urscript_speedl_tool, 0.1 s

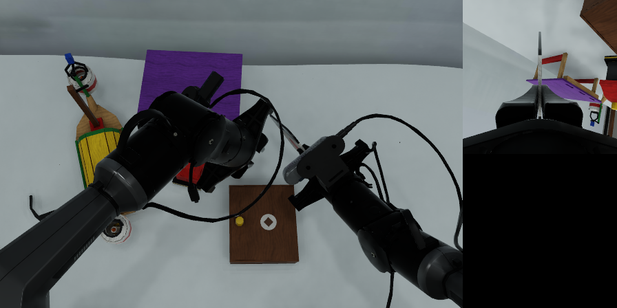R 128 635 245, -35 58 74, -76 28 -58, 3. L 30 570 221, 36 91 22, -60 40 -69, 21. Camera 791, 0 93 36, 100 0 0

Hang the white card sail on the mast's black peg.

speedl(in_tool([-0.019, 0.073, -0.015, -0.16, -0.29, -0.31]), a=5) # right
rq_move(255) # right
speedl(in_tool([0.000, 0.000, 0.000, 0.00, 0.00, 0.00]), a=5) # left
rq_move(199) # left
